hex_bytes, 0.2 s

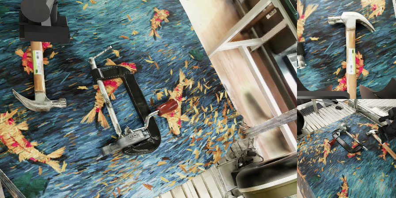R -27 692 484, 10 95 -28, -98 5 -19, 65. Camera 766, 35 84 42, 92 -38 0

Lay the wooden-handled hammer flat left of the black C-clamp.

80C8097F87FC8117FE21A
